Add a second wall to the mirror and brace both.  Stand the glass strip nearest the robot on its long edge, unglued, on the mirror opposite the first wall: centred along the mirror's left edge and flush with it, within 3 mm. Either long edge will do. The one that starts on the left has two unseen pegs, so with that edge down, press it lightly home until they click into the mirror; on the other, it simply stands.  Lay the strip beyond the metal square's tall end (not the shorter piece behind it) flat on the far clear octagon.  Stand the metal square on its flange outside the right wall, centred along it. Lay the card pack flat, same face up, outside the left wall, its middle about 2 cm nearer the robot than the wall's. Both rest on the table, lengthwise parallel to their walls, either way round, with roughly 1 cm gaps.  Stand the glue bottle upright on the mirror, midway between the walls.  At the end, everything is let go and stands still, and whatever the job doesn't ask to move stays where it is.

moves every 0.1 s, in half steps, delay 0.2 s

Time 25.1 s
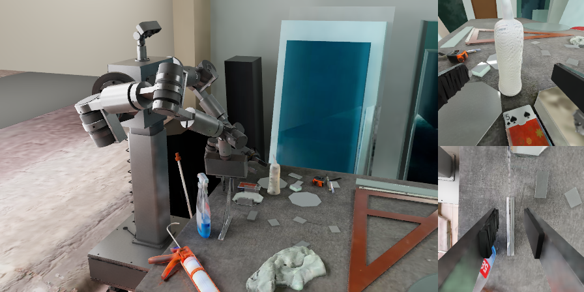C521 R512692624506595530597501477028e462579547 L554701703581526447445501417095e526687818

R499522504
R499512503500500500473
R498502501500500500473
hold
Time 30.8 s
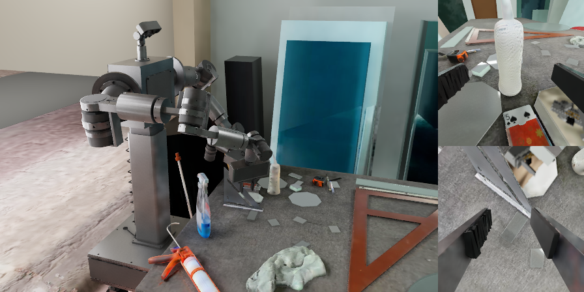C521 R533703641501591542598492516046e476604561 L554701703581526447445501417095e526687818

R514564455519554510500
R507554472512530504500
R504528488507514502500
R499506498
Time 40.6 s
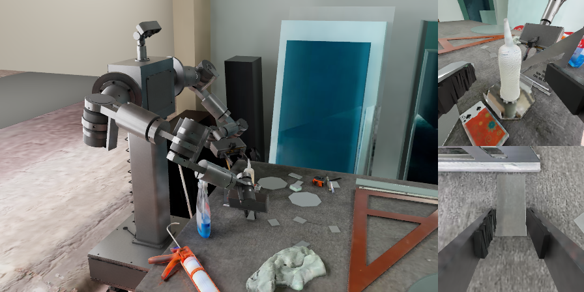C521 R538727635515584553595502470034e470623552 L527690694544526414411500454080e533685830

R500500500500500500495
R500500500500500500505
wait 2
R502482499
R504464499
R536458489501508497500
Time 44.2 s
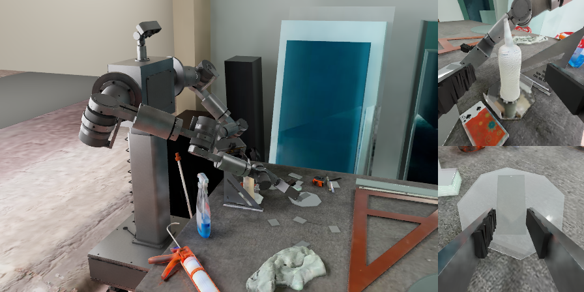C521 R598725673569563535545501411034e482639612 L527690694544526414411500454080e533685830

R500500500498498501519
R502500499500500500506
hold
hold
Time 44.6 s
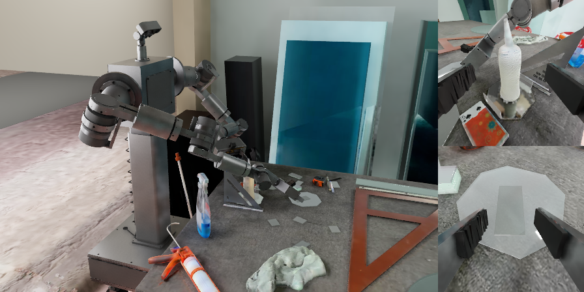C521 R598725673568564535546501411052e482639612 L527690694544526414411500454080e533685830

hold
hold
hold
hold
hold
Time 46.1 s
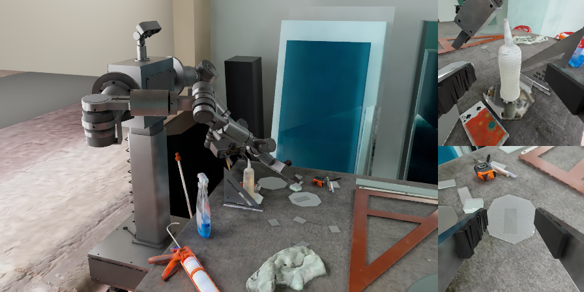C521 R591699670568564536546500411053e487600605 L527690694544526414411500454080e533685830

hold
hold
hold
hold
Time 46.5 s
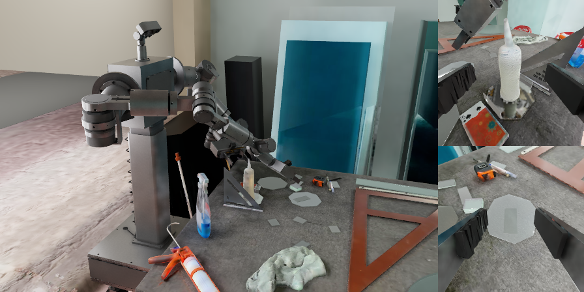C521 R591699670568564536546500411053e487600605 L527690694544526414411500454080e533685830

hold
hold
hold
hold
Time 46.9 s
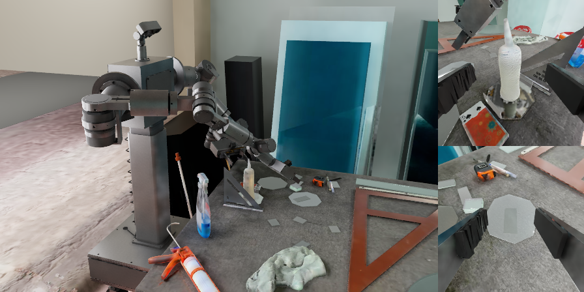C521 R591699669568564536546500411053e487600605 L527690694544526414411500454080e533685830

hold
hold
hold
hold
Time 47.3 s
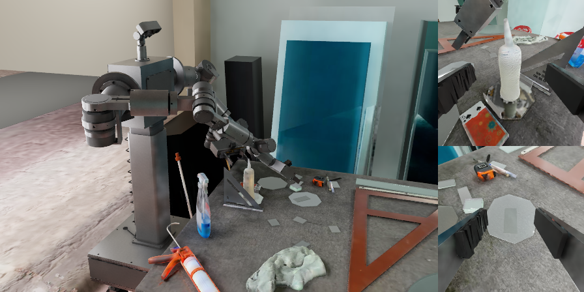C521 R591699669568564536546500411053e487600605 L527690694544526414411500454080e533685830

done
